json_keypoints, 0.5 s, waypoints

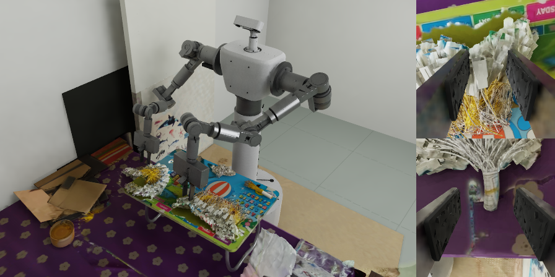R 434 -416 88, 23 2 -97, 9 -100 0, 45. L 687 204 377, 15 -1 -99, -6 -100 0, 31. Camera 1498 1049 1466, -61 -55 -56, -67 74 0
{"right": {"points": [407.3, -418.2, 204.5, 431.6, -383.4, 87.7, 437.1, -447.8, 87.6]}, "left": {"points": [669.4, 205.5, 496.1, 685.3, 178.8, 377.5, 688.4, 229.4, 377.4]}}

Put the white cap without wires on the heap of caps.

{"right": {"points": [411.4, -419.6, 206.2, 434.8, -385.7, 89.0, 440.1, -449.0, 89.0]}, "left": {"points": [661.9, 196.6, 502.8, 678.5, 169.9, 384.3, 678.7, 220.0, 383.7]}}
